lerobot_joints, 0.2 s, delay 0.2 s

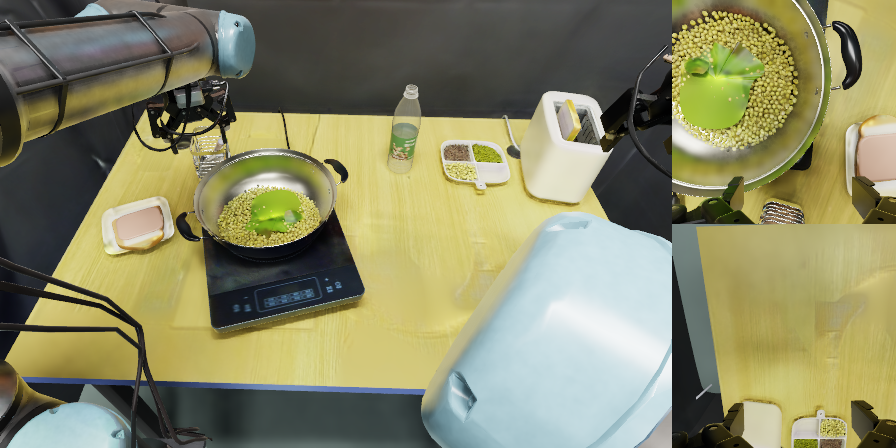R joints 51 -114 111 -99 -81 -38, 399 -398 339, 26 0 -97, 0 100 0, 88. L joints 75 -82 100 -108 -90 -38, 550 298 202, 0 0 -100, -40 92 0, 87. Camera -110 28 723, 67 1 -74, 2 -100 1
{"right_j1.pos": 51.1, "right_j2.pos": -114.0, "right_j3.pos": 111.3, "right_j4.pos": -99.0, "right_j5.pos": -80.5, "right_j6.pos": -37.7, "right_grip.pos": 100, "left_j1.pos": 75.3, "left_j2.pos": -81.8, "left_j3.pos": 99.8, "left_j4.pos": -108.1, "left_j5.pos": -90.1, "left_j6.pos": -37.9, "left_grip.pos": 99}

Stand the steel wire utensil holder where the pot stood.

{"right_j1.pos": 51.1, "right_j2.pos": -114.0, "right_j3.pos": 111.3, "right_j4.pos": -99.1, "right_j5.pos": -80.5, "right_j6.pos": -37.7, "right_grip.pos": 100, "left_j1.pos": 81.6, "left_j2.pos": -59.3, "left_j3.pos": 74.4, "left_j4.pos": -105.2, "left_j5.pos": -90.1, "left_j6.pos": -19.4, "left_grip.pos": 100}
